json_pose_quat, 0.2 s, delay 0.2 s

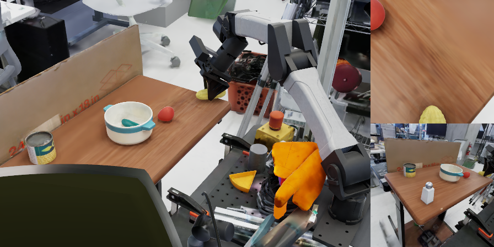R 492 -253 16, 45 36 -81, 75 -65 13, 30. Camera -110 744 687, 47 -68 -56, -82 -57 0
{"arm": {"position": [0.492, -0.253, 0.016], "rotation": [0.067, -0.858, -0.413, -0.297], "gripper": 0.030}}

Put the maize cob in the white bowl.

{"arm": {"position": [0.491, -0.206, 0.071], "rotation": [0.086, -0.870, -0.370, -0.315], "gripper": 0.016}}
